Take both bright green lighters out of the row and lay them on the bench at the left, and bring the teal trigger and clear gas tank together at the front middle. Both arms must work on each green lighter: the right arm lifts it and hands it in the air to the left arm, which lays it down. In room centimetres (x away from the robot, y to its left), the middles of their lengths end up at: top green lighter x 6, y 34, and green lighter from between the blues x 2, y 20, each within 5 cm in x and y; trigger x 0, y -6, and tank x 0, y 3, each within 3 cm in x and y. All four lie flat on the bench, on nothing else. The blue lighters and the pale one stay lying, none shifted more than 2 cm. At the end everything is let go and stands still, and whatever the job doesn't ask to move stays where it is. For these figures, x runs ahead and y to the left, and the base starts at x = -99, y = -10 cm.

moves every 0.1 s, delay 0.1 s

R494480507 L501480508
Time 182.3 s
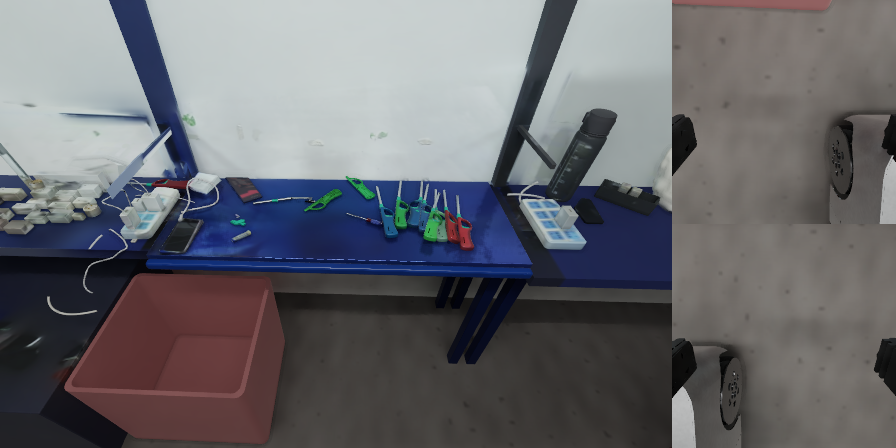C542 R607738265500594535600500501082e612635159 L395741258500594533600499502082e391633155 E500542

R486461514 L500460514501501500500
R484456516501500500500 L500455516
R485456517 L500455515501500501500
R484456516501500501500 L501455516
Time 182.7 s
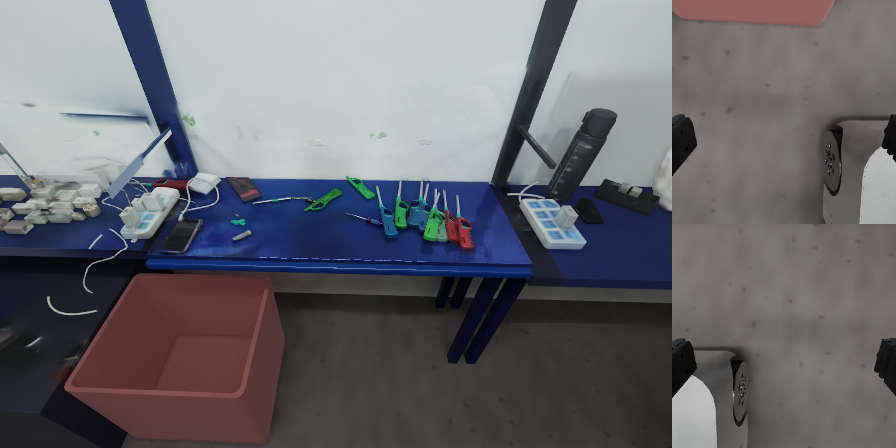C542 R602722271500593536600499502082e609635160 L395725264500594534600499503082e390633155 E500542

R485455517 L500455516501501500500
R485455517501501500500 L500454518
R485455517 L500455517502501501500
R484456517 L501455517
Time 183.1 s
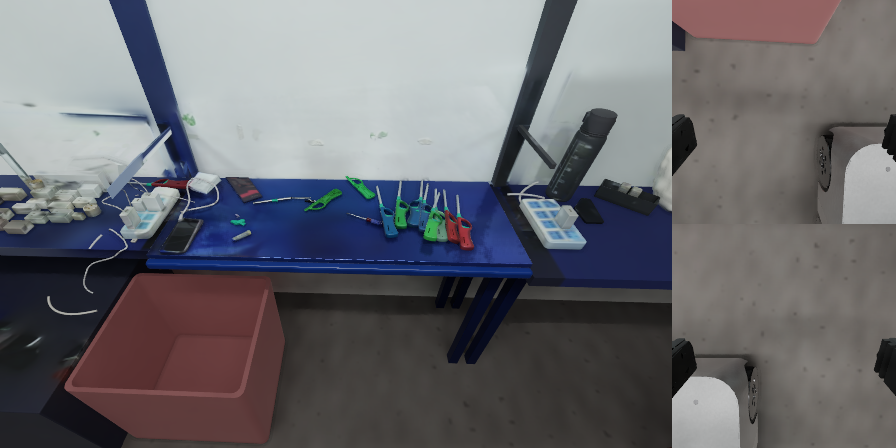C542 R596703278500593537600499501082e605638165 L396705271500594535600499503082e389634159 E500542

R484456518501500500500 L501455517
R485455518 L500454518501500500500
R485455517501500501500 L501454518502500500500
R484455518 L501454518
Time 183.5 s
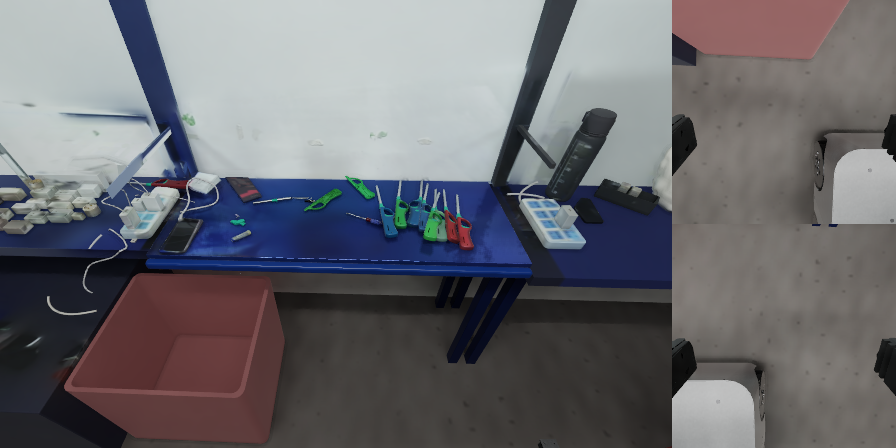C542 R590683286500592538600499502082e599642176 L396684279500593537600499503082e388638168 E500542

R484455518501500500500 L501454518502501501500
R485454518 L501454519
R485454518502500500500 L500454519
R484454519 L500453519502500501500
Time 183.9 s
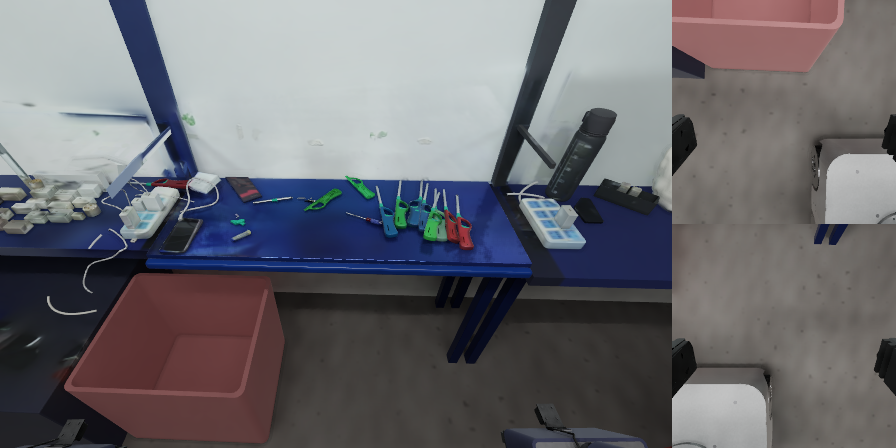C542 R582661294501592540600499501082e591644196 L397662287500592538600499502082e387642187 E500542

R484455518 L501453519
R484454518501500501500 L501454519502501500500
R484454518 L501453520
R484454519502500501500 L501453519
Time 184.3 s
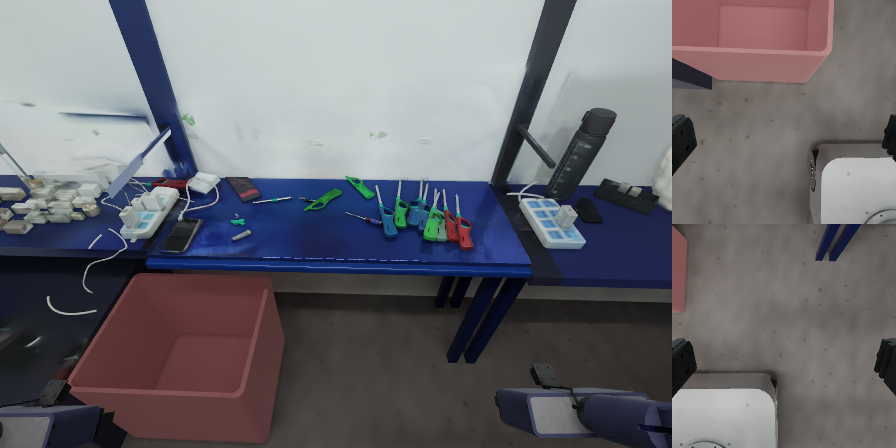C542 R577643301500591541600499501082e585643215 L397644293500592540600499502082e387643208 E500542

R484454519 L500452520502500501500
R484454518 L500452520e495480562
R484454518501500500500 L501453519502500500500e479473560
R484454518e471469543 L500452519
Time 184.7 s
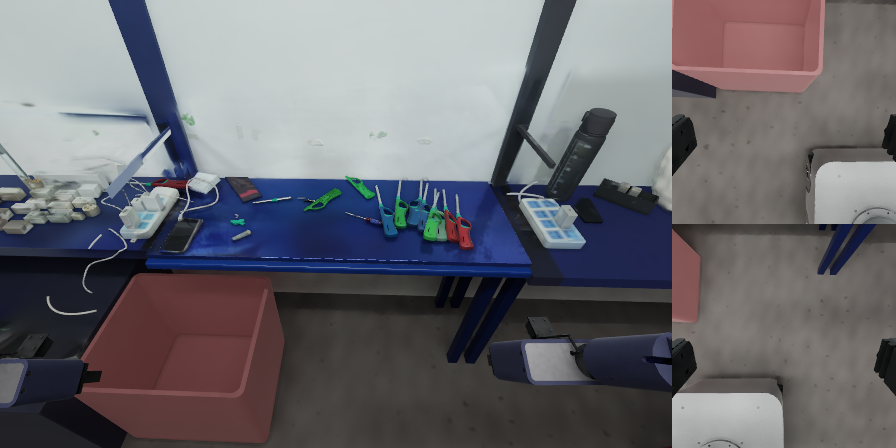C542 R569621310500590543600500501082e576633240 L398621302501591542600498502082e383634238 E500542

R484453518501500500500e466466538 L498452519502501502500
R489473510 L495473510502501503500
R496494502 L497494503e488491504
L498501500e493498499
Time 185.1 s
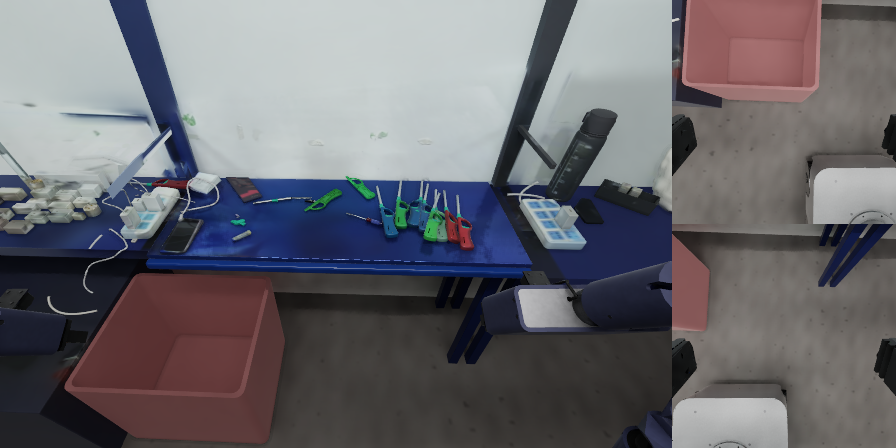C542 R565608315500589545600500501082e568624252 L398609307500590544600499502082e369622252 E500542

L498501500
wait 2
B505499501
B510498500
B515498500
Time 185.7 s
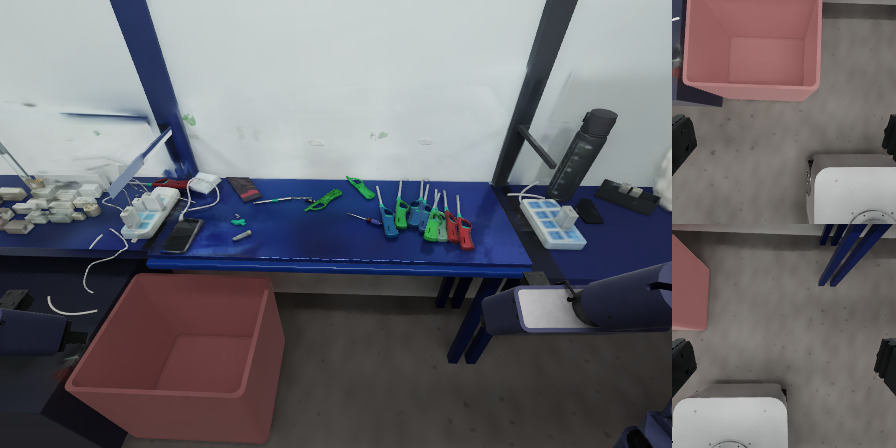C542 R565609315500590544600500501082e568624252 L398609307499590544600500502082e368621252 E500542

B518497500
B519496500
B518496499
B518496499
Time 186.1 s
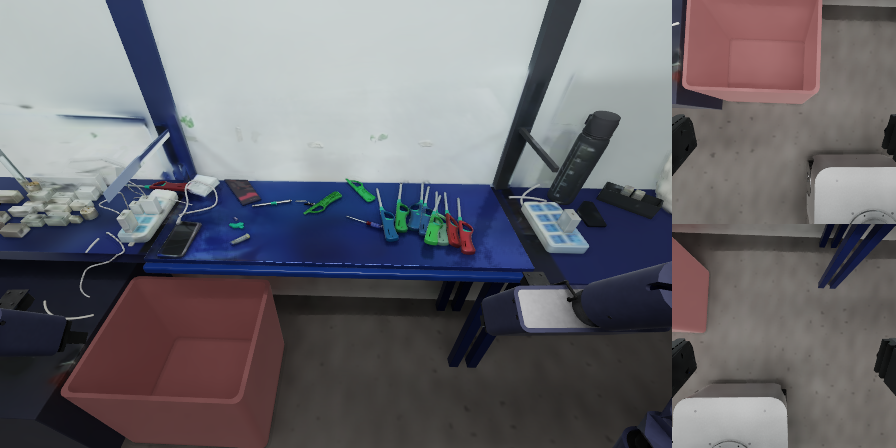C542 R563606315501590544600500499082e564622252 L395606310500590544600500500082e364619255 E500542

B518496499
B519496499
B519496499
B519496499
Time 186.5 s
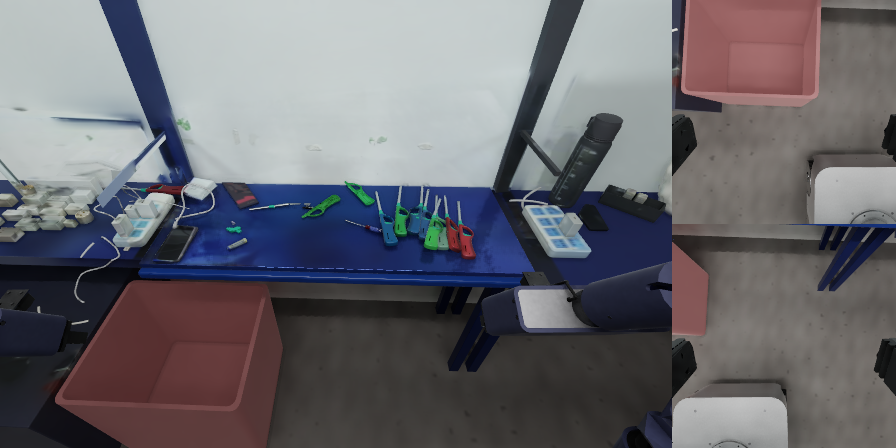C542 R564607317501590544600500499082e566622253 L397607311500590544600500500082e366619256 E500542

B519496499
B518496499
B518496499
B518496500
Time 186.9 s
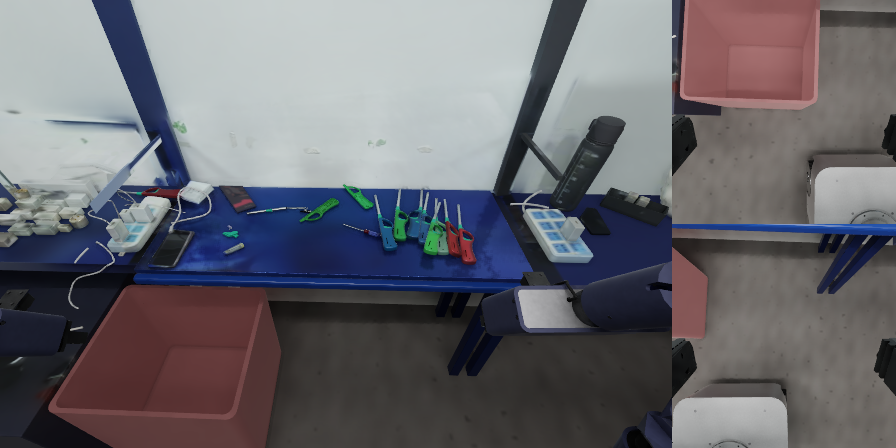C542 R565606316500590544600500501082e567622252 L397607308499590544600500502082e367619252 E500542

B519497500
B519497499
B519497499
B519496499
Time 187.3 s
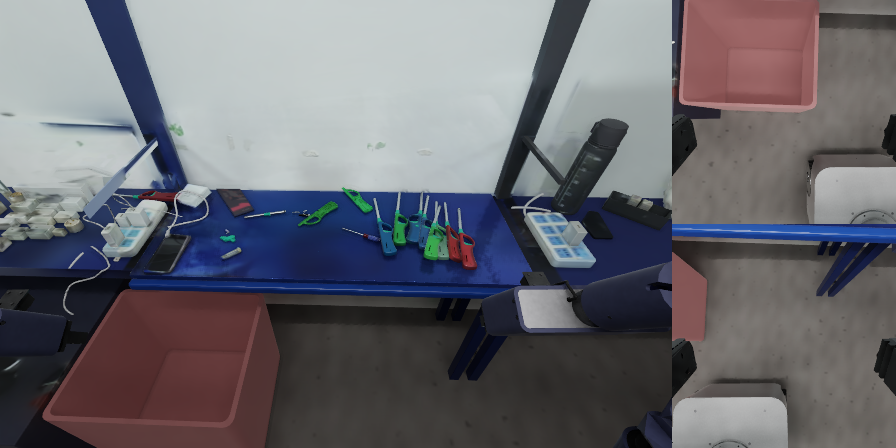C543 R565607317500590544600500502082e568622253 L398607308499590544600500502082e368619252 E500542

B519496499
B519496499
B518496499
B518496499
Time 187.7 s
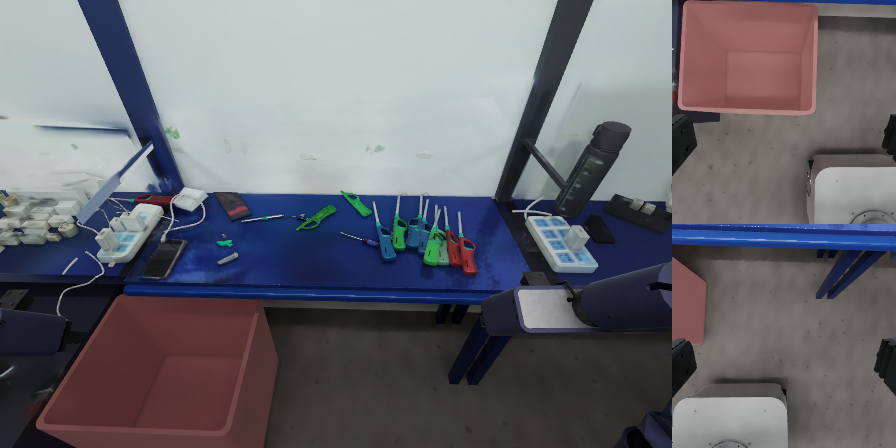C542 R564608315501590544600500500082e565623252 L396608309500590544600500500082e365620254 E500542

B518496499
B519496499
B519496499
B519496499
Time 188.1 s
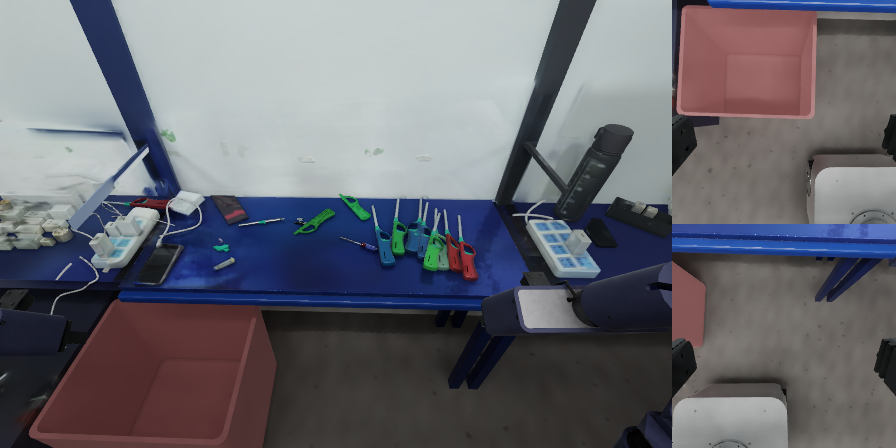C542 R565606317500590544600500501082e567622253 L398606310500590544600500501082e367619254 E500542

B519496500
B518496499
B518496499
B518496499
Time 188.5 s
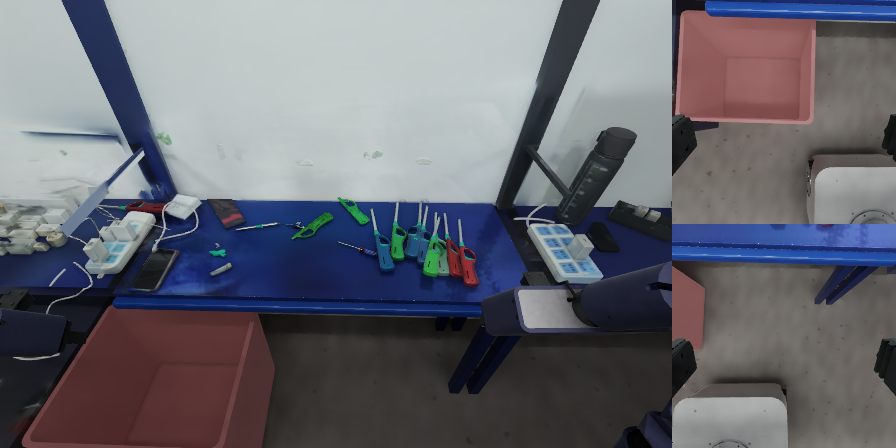C542 R562607316500590544600500500082e564623253 L395607309500590544600500501082e364620254 E500542

B519496499
B519497499
B519497499
B519497499
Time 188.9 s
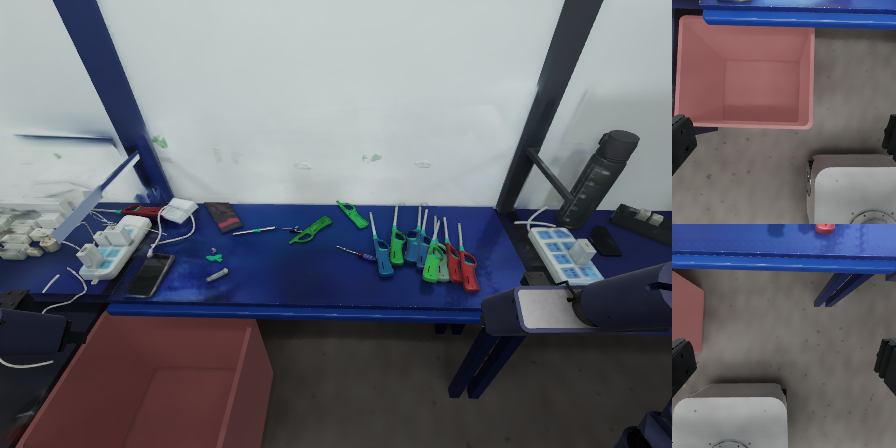C542 R564605315501590544600500499082e565621252 L396606310500590544600500500082e365618255 E500542

B519496499
B518496500
B518496500
B518496499
